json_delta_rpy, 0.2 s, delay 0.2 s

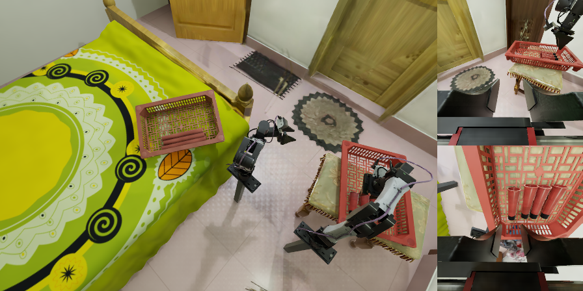R 307 -269 172, 18 8 -98, 48 -88 1, 45. L 305 188 213, 70 -71 11, -72 -70 1, 56. Camera -429 23 1220, 34 35 -87, 72 -70 0

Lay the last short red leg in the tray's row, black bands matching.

{"right": {"position": {"x": 0.0, "y": 0.5, "z": 0.0}, "rotation": {"roll": 0.0, "pitch": -0.2, "yaw": -0.1}, "grip": 0.51}, "left": {"grip": 0.64}}
